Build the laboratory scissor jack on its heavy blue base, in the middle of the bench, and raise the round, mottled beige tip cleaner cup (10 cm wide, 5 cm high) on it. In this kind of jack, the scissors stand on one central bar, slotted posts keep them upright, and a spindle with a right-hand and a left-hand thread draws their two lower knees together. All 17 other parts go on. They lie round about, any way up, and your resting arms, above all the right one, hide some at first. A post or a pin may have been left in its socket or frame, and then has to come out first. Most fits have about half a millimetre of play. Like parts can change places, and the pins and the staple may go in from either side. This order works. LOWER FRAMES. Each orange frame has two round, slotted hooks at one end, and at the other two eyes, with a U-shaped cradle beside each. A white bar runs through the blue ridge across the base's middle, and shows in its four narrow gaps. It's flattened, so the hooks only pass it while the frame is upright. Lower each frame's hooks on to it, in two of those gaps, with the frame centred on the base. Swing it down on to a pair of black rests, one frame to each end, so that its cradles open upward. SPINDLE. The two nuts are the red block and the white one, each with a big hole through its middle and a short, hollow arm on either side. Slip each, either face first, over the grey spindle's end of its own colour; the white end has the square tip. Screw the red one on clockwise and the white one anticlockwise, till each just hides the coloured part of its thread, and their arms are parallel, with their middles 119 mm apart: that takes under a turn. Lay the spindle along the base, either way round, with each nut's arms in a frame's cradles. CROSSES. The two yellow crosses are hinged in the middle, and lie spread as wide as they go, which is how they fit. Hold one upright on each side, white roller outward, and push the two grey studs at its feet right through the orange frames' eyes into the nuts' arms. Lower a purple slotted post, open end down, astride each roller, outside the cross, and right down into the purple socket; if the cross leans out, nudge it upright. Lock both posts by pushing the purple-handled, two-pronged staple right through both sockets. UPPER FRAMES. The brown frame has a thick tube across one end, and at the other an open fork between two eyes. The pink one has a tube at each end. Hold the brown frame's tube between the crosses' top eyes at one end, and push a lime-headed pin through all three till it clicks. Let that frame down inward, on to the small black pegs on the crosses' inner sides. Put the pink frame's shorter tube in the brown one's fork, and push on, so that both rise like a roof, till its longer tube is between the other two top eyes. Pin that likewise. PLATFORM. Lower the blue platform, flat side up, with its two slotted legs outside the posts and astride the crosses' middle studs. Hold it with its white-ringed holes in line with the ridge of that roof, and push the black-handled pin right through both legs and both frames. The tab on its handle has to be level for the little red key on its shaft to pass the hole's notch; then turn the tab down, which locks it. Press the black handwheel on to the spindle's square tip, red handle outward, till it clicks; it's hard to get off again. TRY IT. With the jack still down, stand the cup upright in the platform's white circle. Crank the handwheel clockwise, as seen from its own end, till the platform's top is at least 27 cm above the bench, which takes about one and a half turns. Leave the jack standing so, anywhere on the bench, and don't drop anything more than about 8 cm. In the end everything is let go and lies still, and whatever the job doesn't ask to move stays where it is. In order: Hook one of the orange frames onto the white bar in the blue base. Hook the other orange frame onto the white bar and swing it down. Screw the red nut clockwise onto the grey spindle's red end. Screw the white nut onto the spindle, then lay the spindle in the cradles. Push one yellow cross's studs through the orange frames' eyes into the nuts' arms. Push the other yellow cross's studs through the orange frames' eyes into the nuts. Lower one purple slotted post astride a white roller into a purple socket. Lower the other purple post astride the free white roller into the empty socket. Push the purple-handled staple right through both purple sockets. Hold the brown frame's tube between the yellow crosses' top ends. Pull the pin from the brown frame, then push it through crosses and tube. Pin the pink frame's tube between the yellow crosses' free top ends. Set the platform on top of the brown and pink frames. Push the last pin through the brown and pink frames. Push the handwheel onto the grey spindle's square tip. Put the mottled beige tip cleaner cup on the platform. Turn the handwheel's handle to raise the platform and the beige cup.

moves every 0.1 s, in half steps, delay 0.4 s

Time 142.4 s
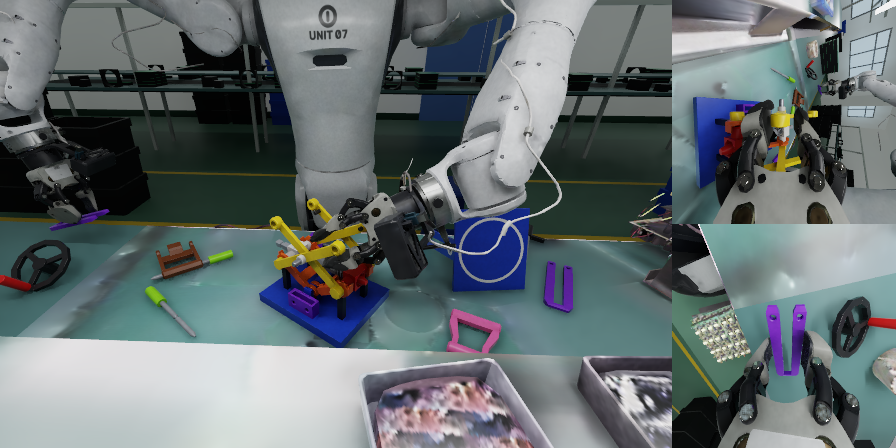C529 R374576397536593494475504403040e372456449 L497559343409539484458415532026e583472393

R538482494500510482490 L522484496488498492533
R554472490500514472490e506492490 L516480492476498482533
R538480492500510480490e510488482 L512482492482498488520
R534482496502510484490 L514480494482500488500e520476516
R554472488502514474490 L522480494476498482500e524468522
